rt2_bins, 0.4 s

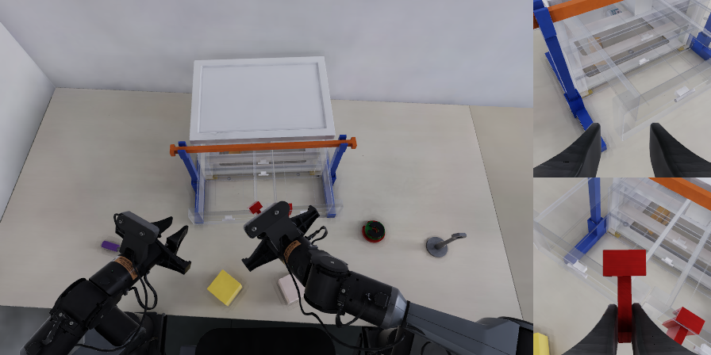R 211 5 272, 59 42 -68, 65 -76 9, 8. L 199 193 248, 74 -37 -56, -44 -90 1, 32. Camera 10 -6 937, 41 2 -91, 5 -100 0

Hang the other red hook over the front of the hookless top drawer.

0 121 142 122 148 169 94 255 128 128 128 128 128 129 173
